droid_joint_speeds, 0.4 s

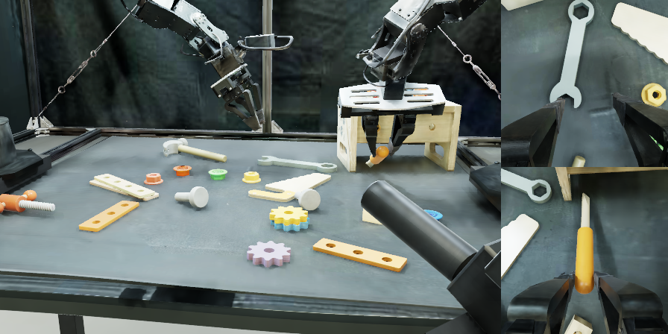R joints 14 -8 48 -33 60 120, 40 -226 78, 49 1 -87, 8 -100 3, 19. L joints 28 18 15 -35 30 58, 183 -7 91, -2 -59 -81, -100 9 -3, 42. Camera -755 -118 270, 95 13 -27, 13 -99 0

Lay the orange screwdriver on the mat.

[0.05, -0.10, -0.15, 0.21, 0.01, -0.52, 1.00, 0.20, 0.03, -0.15, 0.41, 0.46, 0.03, 0.33]
